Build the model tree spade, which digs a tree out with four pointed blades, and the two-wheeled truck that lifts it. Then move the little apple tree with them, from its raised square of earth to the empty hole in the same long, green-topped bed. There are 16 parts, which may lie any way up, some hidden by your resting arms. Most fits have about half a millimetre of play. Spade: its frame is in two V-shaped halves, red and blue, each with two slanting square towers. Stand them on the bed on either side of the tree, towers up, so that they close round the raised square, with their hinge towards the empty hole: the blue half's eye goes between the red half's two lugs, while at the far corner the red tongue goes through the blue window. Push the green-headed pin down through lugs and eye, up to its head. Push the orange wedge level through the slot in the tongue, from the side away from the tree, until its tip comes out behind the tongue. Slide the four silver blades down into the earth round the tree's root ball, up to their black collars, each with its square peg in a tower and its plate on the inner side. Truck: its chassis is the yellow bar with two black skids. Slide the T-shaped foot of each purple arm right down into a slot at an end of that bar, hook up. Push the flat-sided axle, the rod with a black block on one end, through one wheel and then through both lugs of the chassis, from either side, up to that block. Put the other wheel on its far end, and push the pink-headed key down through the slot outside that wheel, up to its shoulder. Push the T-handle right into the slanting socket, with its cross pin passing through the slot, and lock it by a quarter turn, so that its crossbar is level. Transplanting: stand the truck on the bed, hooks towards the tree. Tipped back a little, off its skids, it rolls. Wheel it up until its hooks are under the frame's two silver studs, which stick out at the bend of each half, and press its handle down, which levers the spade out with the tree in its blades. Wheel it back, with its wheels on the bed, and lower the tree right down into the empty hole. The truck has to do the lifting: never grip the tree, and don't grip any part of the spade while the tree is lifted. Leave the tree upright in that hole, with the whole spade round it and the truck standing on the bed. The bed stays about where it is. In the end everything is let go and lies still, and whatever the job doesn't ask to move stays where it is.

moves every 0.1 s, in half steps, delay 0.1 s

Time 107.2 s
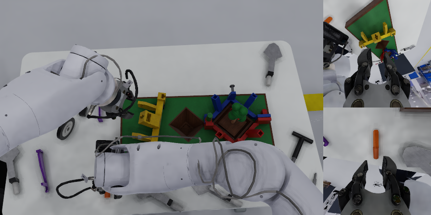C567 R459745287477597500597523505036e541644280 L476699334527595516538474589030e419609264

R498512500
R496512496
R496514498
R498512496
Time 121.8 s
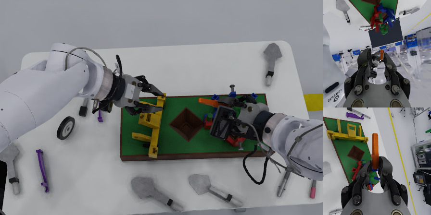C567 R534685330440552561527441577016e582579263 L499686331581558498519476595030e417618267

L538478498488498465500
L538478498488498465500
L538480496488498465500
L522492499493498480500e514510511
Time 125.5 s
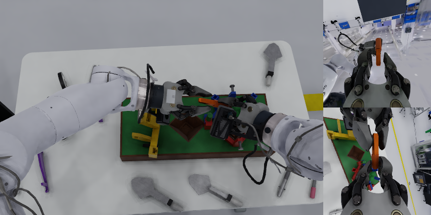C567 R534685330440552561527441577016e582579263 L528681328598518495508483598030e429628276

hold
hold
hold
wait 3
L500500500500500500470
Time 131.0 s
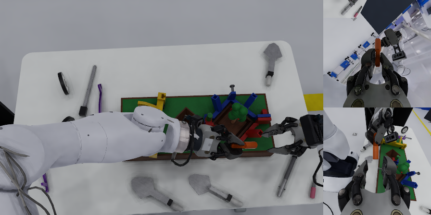C567 R563698309405529488485493599036e622614273 L549697306595531496525433570012e435630279

hold
hold
R494502498
R488504499498498500500
R488504499
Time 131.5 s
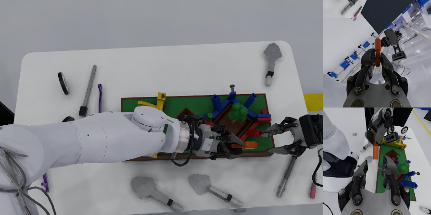C567 R562699309405529488485493599036e622614273 L549697306595531496525433570012e435630279

R486504499498496502500e512516497
R486504499e516520495
R488502501
R488502499
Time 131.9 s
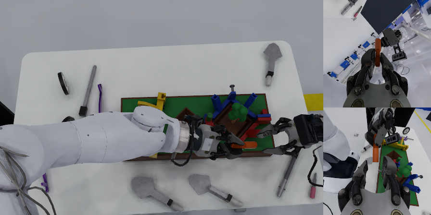C567 R560699309405528486483494598036e623617273 L549697306595531496525433570012e435630279

R486504497
R486502497
R486502497e510510494
R484504497e512512495
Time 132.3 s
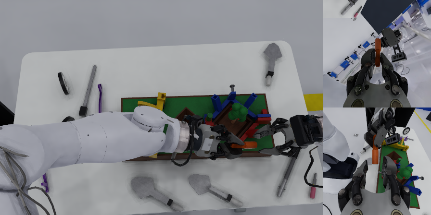C567 R558700309405528486483494598036e623617273 L549697306595531496525433570012e435630279

R486502497
R486502495
R486502497
R486502497
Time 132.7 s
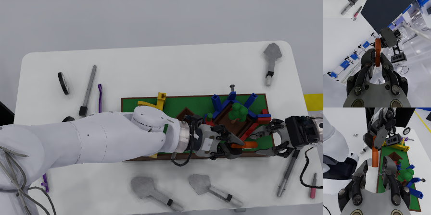C567 R555701308405528486484494598036e625619273 L549697306595531496525433570012e435630279

R486504497
R484504495
R486502495
R490500498
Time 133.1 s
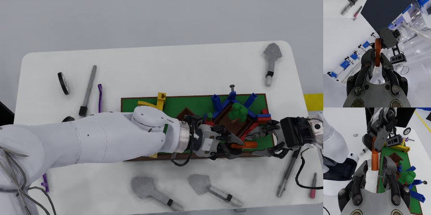C567 R553702308405528486484494598036e624619273 L549697306595531496525433570011e435630279

R496500498
hold
hold
hold
R498500500500500500463
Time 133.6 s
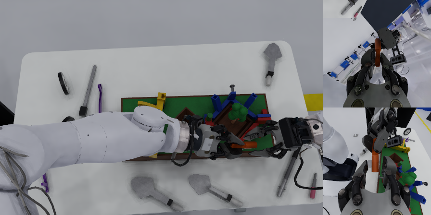C567 R552702308405528486484494598036e624619273 L549697306595531496525433570011e435630279

R498500500500500500463
R500500500500500500477
R500500500500500500483
R500500500500500500483
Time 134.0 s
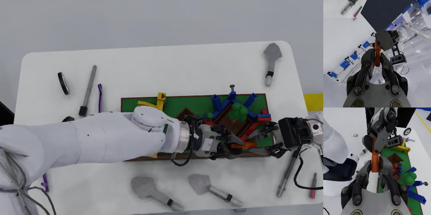C567 R552702308405528486484494598018e624619273 L549697306595531496525433570011e435630279

R500500500500500500483
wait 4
L500500500500500500514
L500500500500500500513
L500500500500500500510
hold
hold
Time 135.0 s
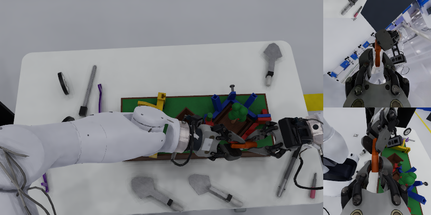C567 R552702308405528486484494598018e624619273 L549697306595531496525433570023e435630279

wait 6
L488496499
L476490501
L458486500
L448484500
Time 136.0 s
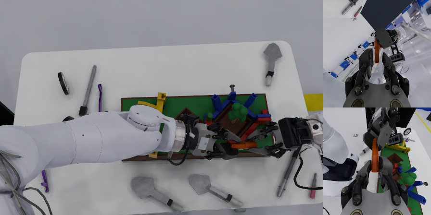C567 R552702308405528486484494598018e624619273 L545696306595530496524433570023e433629278

R515508513506502498490 L456486508504500506500
R531518525514504495490 L469490515508502510500
R548526536520506491490 L497494526511502515500e502486498
R554530541525508489490 L514502537513500521500e520488507
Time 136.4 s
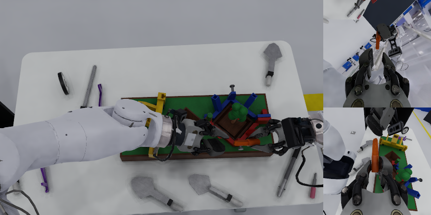C567 R556704311406531489485487598018e624620273 L538694309593536497528432567023e429624275

R550526538522508491490 L524498533513500517500
R548526536520506493490 L526500533515502517500
R552528541522508491490 L526506537517500521500
R550528538522508491490 L528502537515500521500
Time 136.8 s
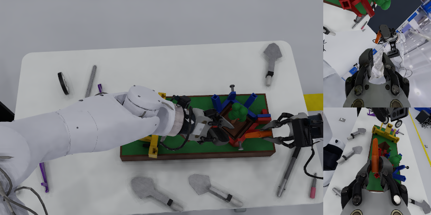C567 R566709319407538500488472595018e626622272 L542695316587548501538430561023e434622277

R550526538522506491490 L528502535515502521500
R554528541524508491490 L528502541517500521500
R550526538522508491490 L526502537515500521500
R550528536520508491490 L526502537515500521500e544498506
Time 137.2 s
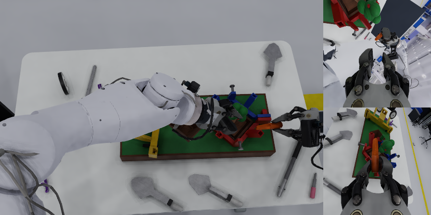C567 R576715327410543512491456589018e628626271 L547696324579561507549431553023e444618279

R552528541524508491490 L528502539515500521500e546502506
R552528537522506491490 L530502535513502519500
R552528537520506491490 L525502529513502517500
R552528541523508489490 L519502529511500515500
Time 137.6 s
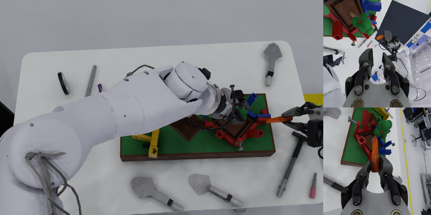C567 R586720335414545523491442581018e629631271 L553697331569571513559434546023e454617280

R548526538522508491490 L515502525509500512500
R548530536522508493490 L509502512506500506500
R548536536520506491490 L502500504
R541536528516506491490
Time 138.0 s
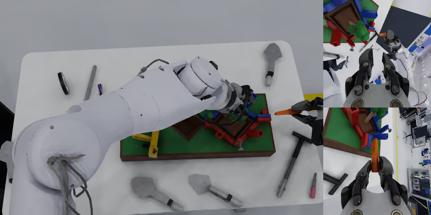C567 R597726344418546536491430571018e628638272 L555697334565574516563435543023e460617280

R521536519512504497490
R508540508506502498490
R500538504
R500528504
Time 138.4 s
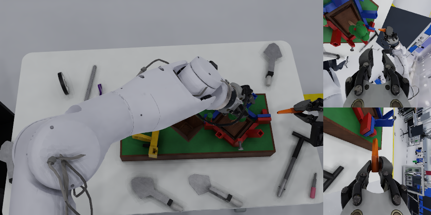C567 R601733347421545541491425565018e626646273 L555697335565574517563435543023e460617280

R500522504502500498490
R496516502
R490508502
R488504501
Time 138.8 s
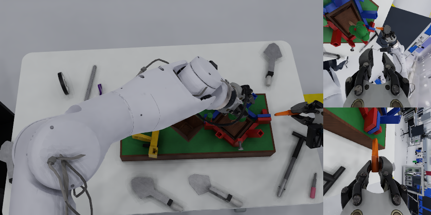C567 R600737347421546541490425565018e624651273 L555697335565575517563436543023e460617280

R484504501
R486506501
R490504502
R496502500
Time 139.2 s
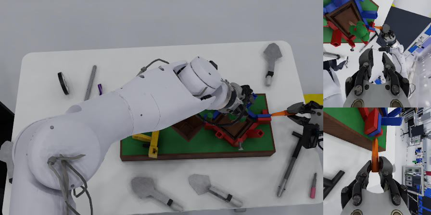C567 R598738348421546541490425565018e624650274 L555697335565575517563436543023e460617280

hold
hold
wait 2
R498498502502502502490
R494498504
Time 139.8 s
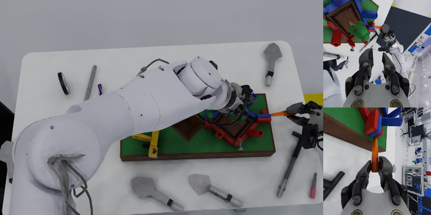C567 R597739348421545541490424565018e624651274 L555697335565575517564436543023e460617280

R492500502
R490500502
R490498502
R490498500
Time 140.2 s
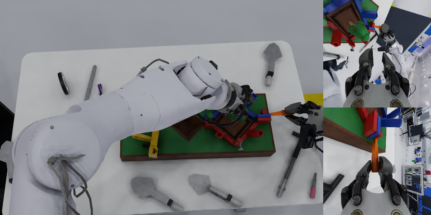C567 R596739348421545542492424565018e624650274 L555697335565575517564436543023e460617280

R492498498
R494498496
R496500498
R494500500
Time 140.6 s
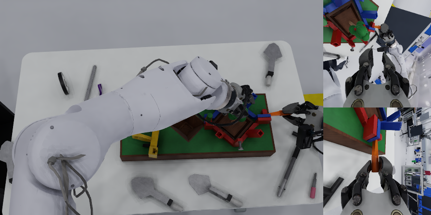C567 R594738347421545542491424564018e624649274 L555697335565575517564436543023e460617280

R492500500
R490498500
R488500499
R486500499
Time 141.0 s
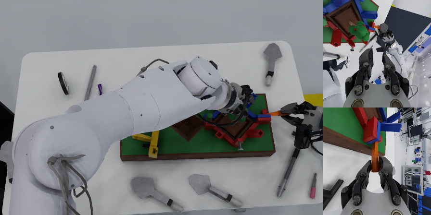C567 R592738347421545542492424564018e624648274 L555697335565575517564436543023e460617280

R484500499
R484500497
R486500497
R488500497
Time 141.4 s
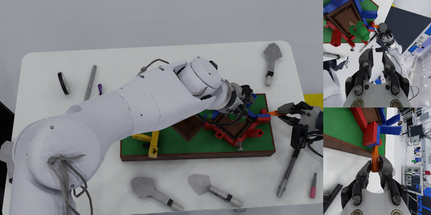C567 R590738347421545543492424564018e624647275 L555697335565575517564436543023e460617280

R488500497
R486500497
R484500497
R500500500500500500490
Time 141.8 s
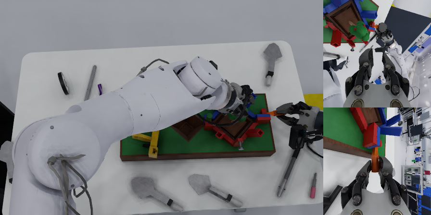C567 R589739347422545543492424564018e624646275 L555697335565575517564436543023e460617280

R500500500
hold
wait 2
R498500500500500500514
R500500500500500500513
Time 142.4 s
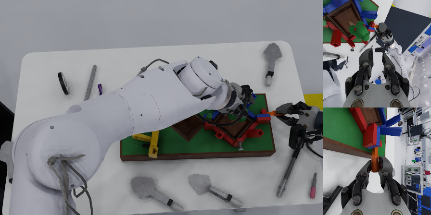C567 R589739347422545543492424564018e624646275 L555697335565575517564436543023e460617280

R500500500500500500510
hold
hold
hold
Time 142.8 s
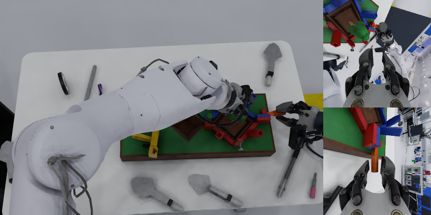C567 R589739347422545543492424564029e624646275 L555697335565575517564436543023e460617280

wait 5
R500500500500500500470
R500500500500500500470
R500500500500500500482
R500500500500500500483
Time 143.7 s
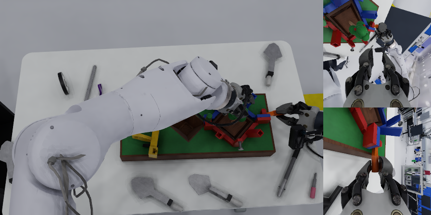C567 R589739347422545543492424564018e624646275 L555697335565575517564436543023e460617280

R500500500500500500483
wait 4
R498500502
hold
R496500502
R496500500
R494500500
R492500500
R490500500
R488500499
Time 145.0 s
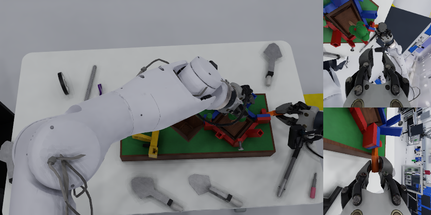C567 R589739348422545543492424564018e623646275 L555697335565575517564436543023e460617280

R500500500
R500500500500500500490
hold
hold
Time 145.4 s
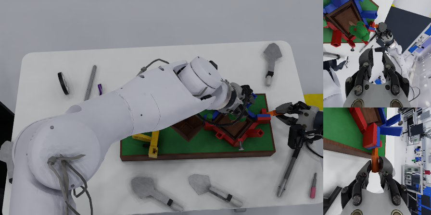C567 R589739348422545544492424564018e623646275 L555697335565575517564436543023e460617280

hold
hold
R498500498
R498498496
R498498496
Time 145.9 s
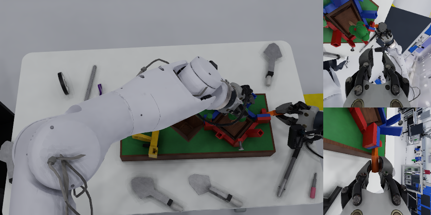C567 R589739348423546544492424564018e624646275 L555697335565575517564436543023e460617280

R496498498
R496500498
R494500498
R492500498
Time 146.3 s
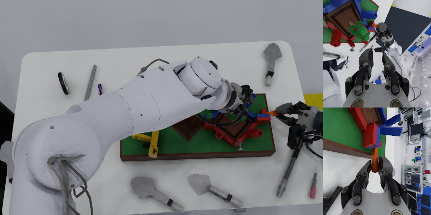C567 R589739348423546544492424564018e624645275 L555697335565575517564436543023e460617280

R492500498
R490500498
R488500497
R488498497
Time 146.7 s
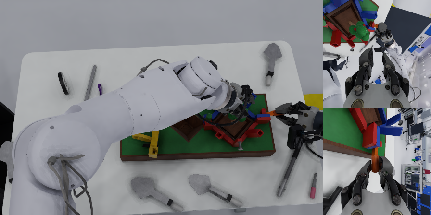C567 R589739348423546544492424564018e624645275 L555697335565575517564436543023e460617280

R500500500500500500490
hold
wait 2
R498500500500500500514
R498500500500500500512
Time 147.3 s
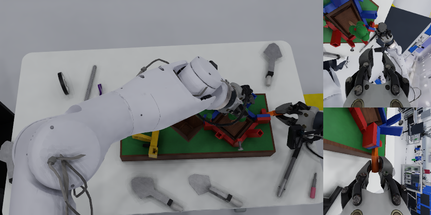C567 R589739348423546544492424564018e624645275 L555697335565575517564436543023e460617280

R500500500500500500509
hold
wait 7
R510494494500500500509
R521488489500500500509
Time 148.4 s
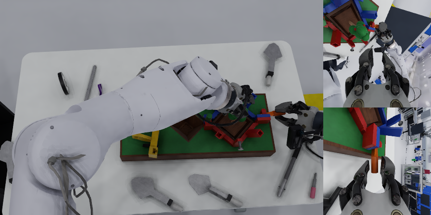C567 R589738347423546544491424564030e624645275 L555697335565575517564436543023e460617280

R533480480500500500506
R539474474
R524468457492506504500
R503464444484510509500
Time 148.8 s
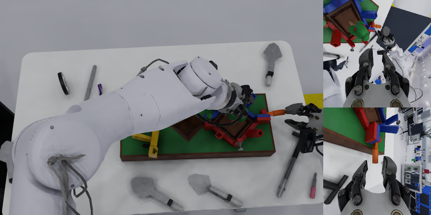C567 R595734343423547544492425565037e629640271 L555697335565575517564436543023e460617280

R481468437481510511500
R473474439481512511500
R469480440481512511500
R469484440481512511500
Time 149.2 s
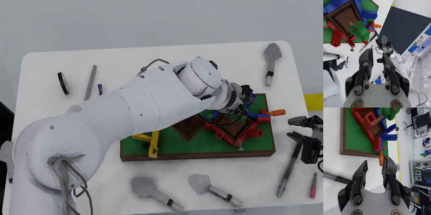C567 R592729330424547544502434575037e635630264 L555697335565575517564436543023e460617280

R467488438479512511500
R469492440479510511500
R469494442481512511500
R467500438479512511500
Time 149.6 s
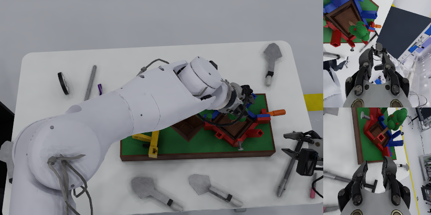C567 R586728318424548544513446583037e640626257 L555697335565575517564436543023e460617280

R467500438479510511500
R469504440481512511500
R469508438479514513500
R469510438479512511500e504502490
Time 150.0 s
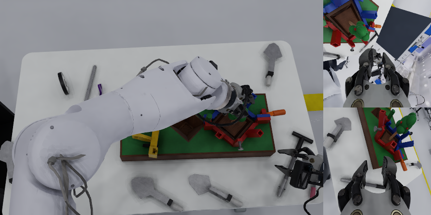C567 R580729306424549543524459588037e642625252 L555697335565575517564436543023e460617280

R469514440479510511500e502506496
R467520438479510511500
R469522436480512509500
R469524436479512511500
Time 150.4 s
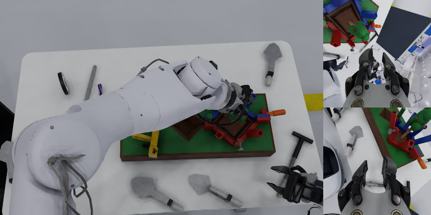C567 R574732294424549543534474590037e644627250 L555697335565575517564436543023e460617280

R469528436479512511500
R469530438479512511500
R480516461488506507500
R481518471490504506500
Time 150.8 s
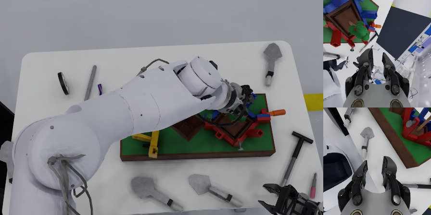C567 R568737282424550542543489590037e645632249 L555697335565575517564436543023e460617280

R479522475490506506500
R479524471490506506500
R483520475492504504500
R485518479494502504500
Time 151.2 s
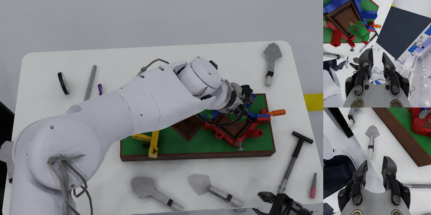C567 R565742277424550542546496588037e644637251 L555697335565575517564436543023e460617280

R491510488
R490510496496502500500
R488508501
R486508501
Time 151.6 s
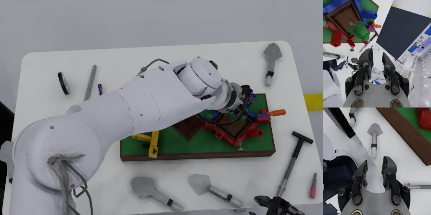C567 R563744276425551542548499588037e643640253 L555697335565575517564436543023e460617280

R488510499
R488510499498500502500
R490506500
R494502500
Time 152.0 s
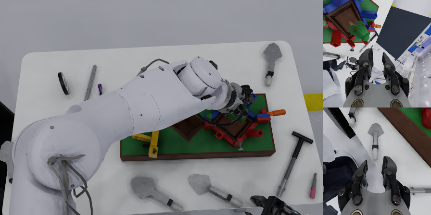C567 R561746276424551542548500588037e641642255 L555697335565575517564436543023e460617280

hold
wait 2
R494502504
R490506506
R490506506
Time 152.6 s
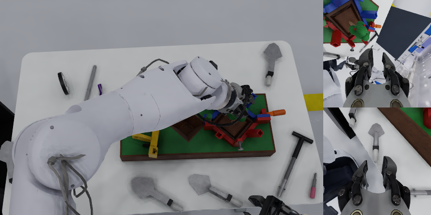C567 R560746276424551541548500588037e641642256 L555697335565575517564436543023e460617280

R490506504
R490506506
R492506506
R492506506
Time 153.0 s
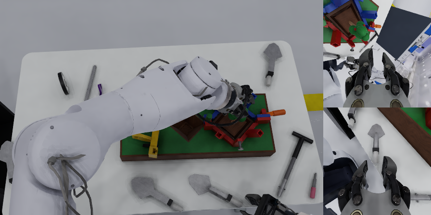C567 R558747277424550541548500588037e639644258 L555697335565575517564436543023e460617280

R490508506
R492506504
R492506504
R490508506
